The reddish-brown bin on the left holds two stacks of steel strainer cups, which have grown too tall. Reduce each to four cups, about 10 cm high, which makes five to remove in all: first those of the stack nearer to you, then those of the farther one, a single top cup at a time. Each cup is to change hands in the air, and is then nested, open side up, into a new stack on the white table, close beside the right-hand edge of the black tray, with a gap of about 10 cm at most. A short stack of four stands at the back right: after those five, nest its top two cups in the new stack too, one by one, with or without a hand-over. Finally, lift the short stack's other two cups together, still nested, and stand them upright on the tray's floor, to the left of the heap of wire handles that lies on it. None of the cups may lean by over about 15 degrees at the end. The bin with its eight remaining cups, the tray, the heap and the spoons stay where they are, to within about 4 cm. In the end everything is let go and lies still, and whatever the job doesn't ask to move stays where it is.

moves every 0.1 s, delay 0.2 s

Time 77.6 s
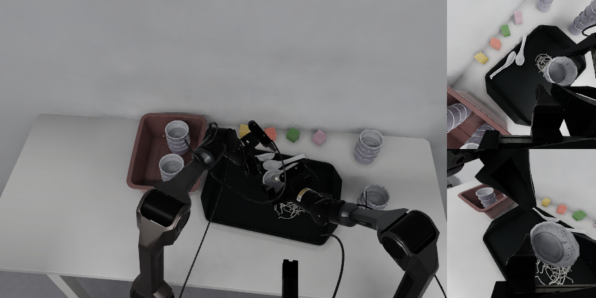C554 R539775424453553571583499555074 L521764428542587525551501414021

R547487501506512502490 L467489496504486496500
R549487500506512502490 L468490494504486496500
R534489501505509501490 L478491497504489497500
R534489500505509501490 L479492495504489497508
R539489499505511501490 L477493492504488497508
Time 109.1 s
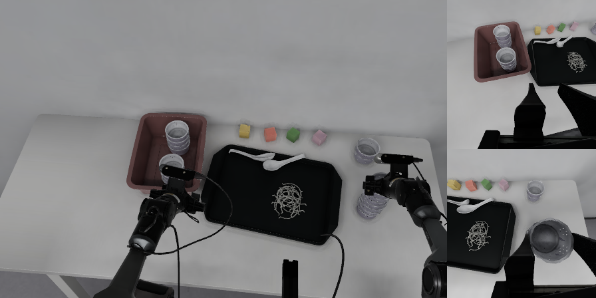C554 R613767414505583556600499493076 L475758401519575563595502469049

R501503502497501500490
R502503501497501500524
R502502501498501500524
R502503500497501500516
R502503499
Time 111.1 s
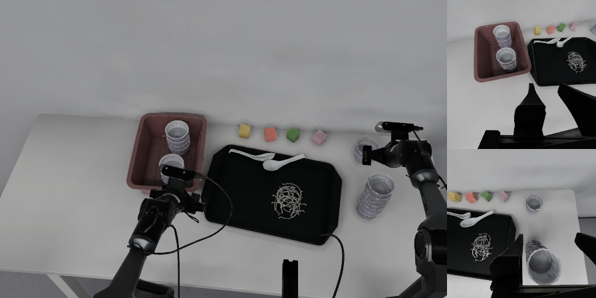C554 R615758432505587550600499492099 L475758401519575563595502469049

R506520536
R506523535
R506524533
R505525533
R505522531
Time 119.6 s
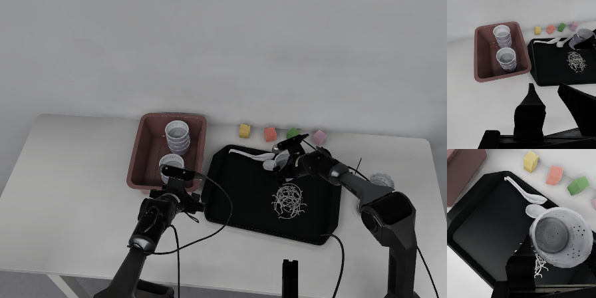C554 R548788439478588542588499547074 L475758401519575563595502469049

R462498494503493502490
R456501491503492502490
R466498494503494503490
R466500494504494503490
R466501495504494503490
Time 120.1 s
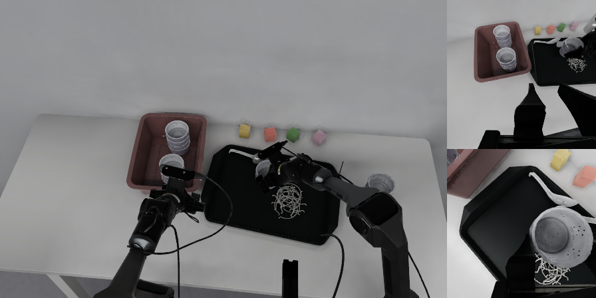C554 R534792435474588539582499557074 L475758401519575563595502469049

R465502495504494503490
R470499496503494502490
R477500499503496503490
R482500501503497503490
R484501501503497503490
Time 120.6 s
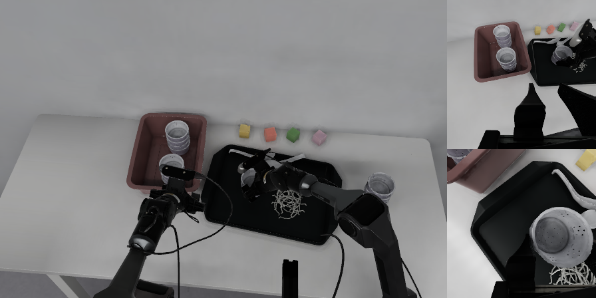C554 R524797431471588537578499563074 L475758401519575563595502469049

R485498501503498503490
R487497502503498503490
R488496503503499503490
R490497503503499503490
R490497503503500503490
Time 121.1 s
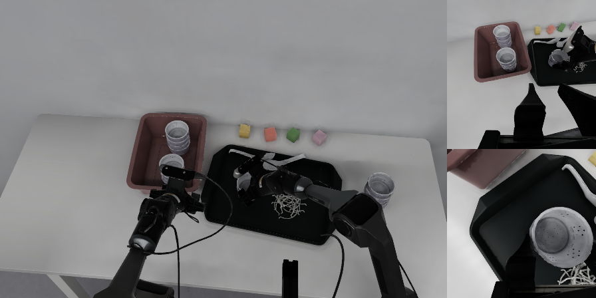C554 R521801430470588536576499565074 L475758401519575563595502469049

R491499503503500503490
R492498502502500502490
R493498501
R495498500
R495498500
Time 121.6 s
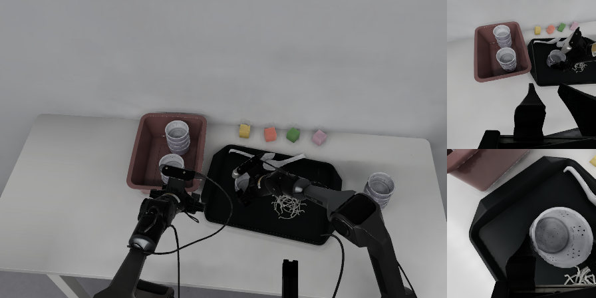C554 R520802431469587538576499565074 L475758401519575563595502469049

R495498500
R495498500
R496498500
R497498500
R498498500
R499498500
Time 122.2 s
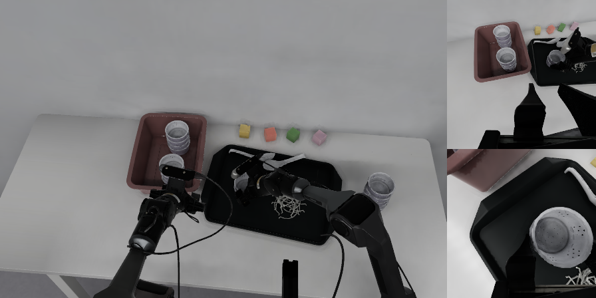C554 R519802431468587538576499565074 L475758401519575563595502469049

R499498500
R499498501
R500498501
R500498501
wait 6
R500499501500500501526
R500499501500500501526
R500499501500500501518
hold
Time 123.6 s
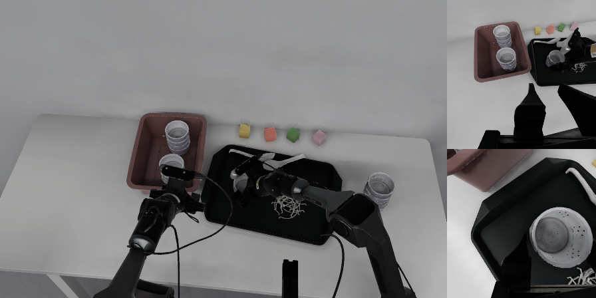C554 R518802431468587538576499565089 L475758401519575563595502469049

hold
hold
hold
R503493497
R506487494
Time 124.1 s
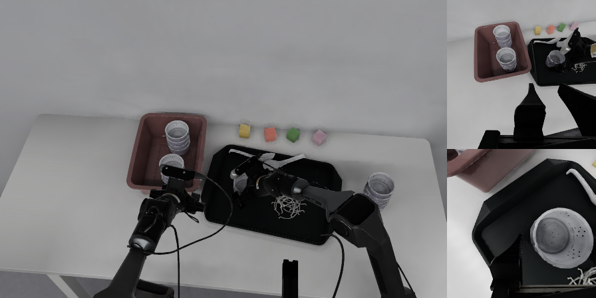C554 R518802431467587538576500566099 L475758401519575563595502469049

R510479489
R513475485
R516474482
R517473480498500498500
R520468476498500497500
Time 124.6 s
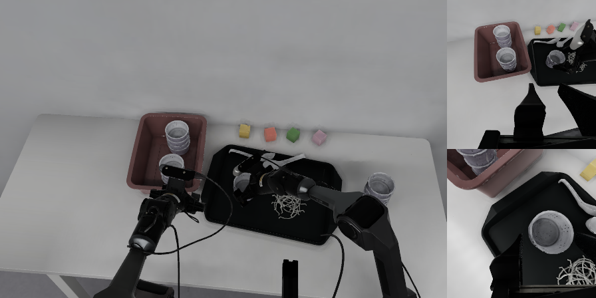C554 R520793429466585540576500566099 L475758401519575563595502469049

R523462474497500497500
R524458472497501497500
R524457471497500497500
R522463473497500498500
R520469475497500497500
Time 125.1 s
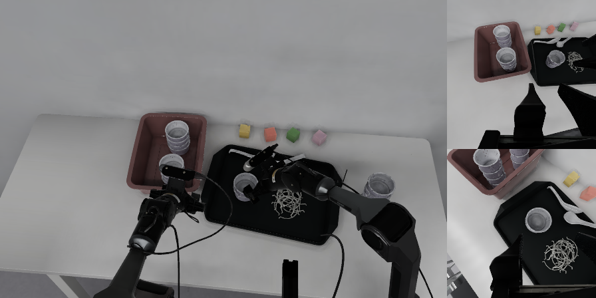C554 R527775422466585541576499565099 L475758401519575563595502469049

R514485482497500497500
R509498487497500497500
R505505491497500497500
R503507492497500497500
R503506493497500498500
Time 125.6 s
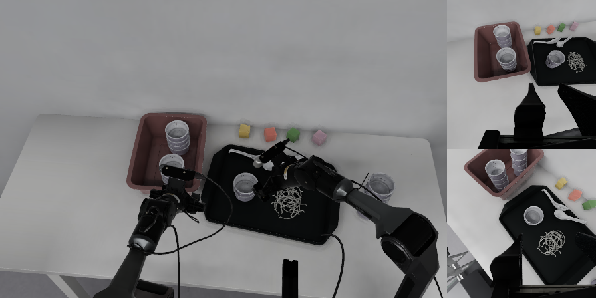C554 R532763416466585541576499565099 L475758401519575563595502469050

R503506494498500498500
R503505495
R501503497
hold
hold
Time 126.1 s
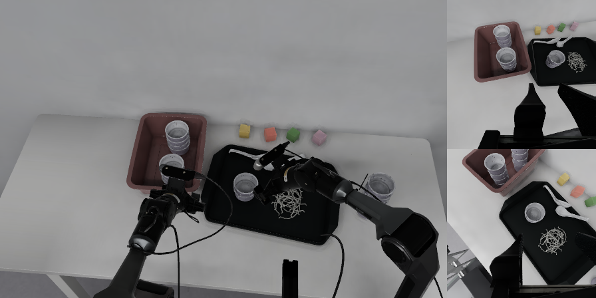C554 R532765414467586539576500565099 L475758401519575563595502469050

hold
hold
hold
hold
hold
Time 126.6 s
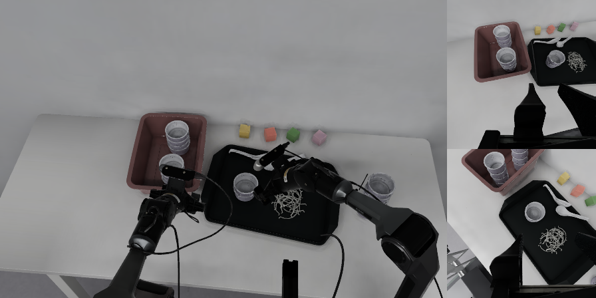C554 R532765414467586539576499565099 L475758401519575563595502469050

hold
hold
hold
hold
hold
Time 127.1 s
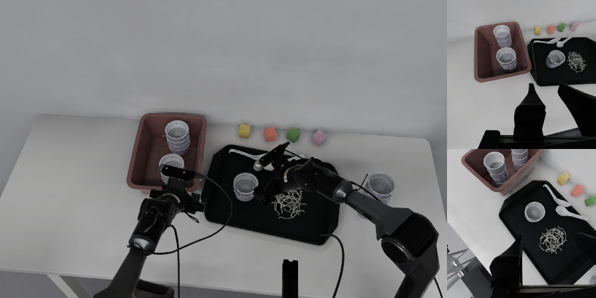C554 R532765414467586539576499565099 L475758401519575563595502469050

hold
hold
hold
hold
hold
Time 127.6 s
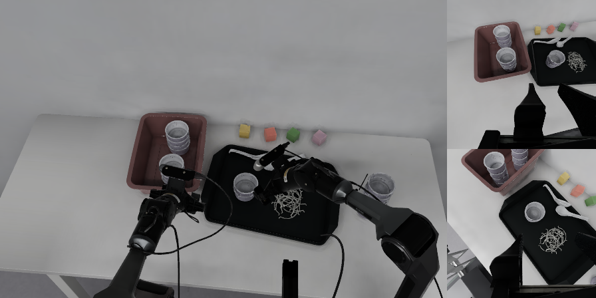C554 R532765414467586539576499565099 L475758401519575563595502469050

done
